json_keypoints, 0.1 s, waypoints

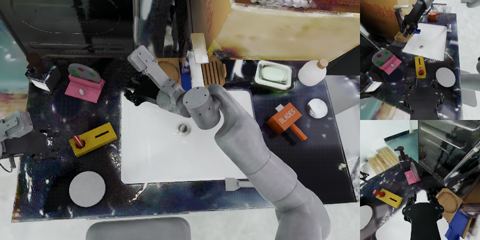R 527 10 284, 52 60 -60, 77 -63 4, 33. L 382 199 261, 27 -74 -62, -94 -34 -1, 31. Camera 161 -5 1012, 34 -14 -93, -7 -99 13
{"right": {"points": [463.9, -62.8, 356.0, 506.2, 26.6, 282.9, 547.5, -7.3, 284.9]}, "left": {"points": [349.9, 287.8, 335.6, 358.1, 190.6, 261.1, 406.3, 208.0, 261.4]}}

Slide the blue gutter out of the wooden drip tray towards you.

{"right": {"points": [444.0, -83.9, 348.0, 484.0, 7.4, 274.7, 530.6, -31.9, 276.5]}, "left": {"points": [349.8, 287.6, 336.7, 357.5, 190.5, 261.8, 406.8, 208.3, 262.2]}}
